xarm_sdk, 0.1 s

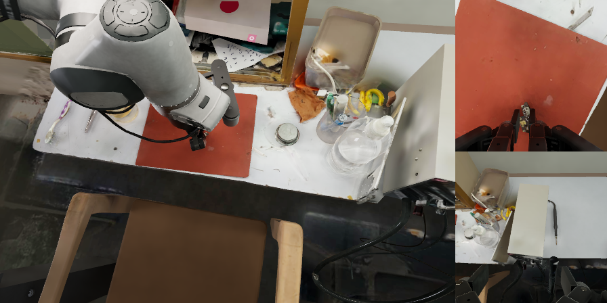R 343 -529 380, 47 0 -88, -2 -100 -2, 89. L 461 -50 32, -1 0 -100, -92 -40 1, 16. Camera 269 -209 594, 27 15 -95, 17 -98 -10
right.set_servo_cartesian([342.8, -529.5, 380.4, -179.0, -28.1, -1.7])
right.set_gripper_position(847)
left.set_servo_cartesian([460.9, -49.9, 31.8, 179.6, 0.1, -66.4])
left.set_gripper_position(152)

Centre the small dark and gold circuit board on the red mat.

left.set_servo_cartesian([461.7, -50.8, 35.2, 179.6, 0.1, -66.4])
left.set_gripper_position(0)
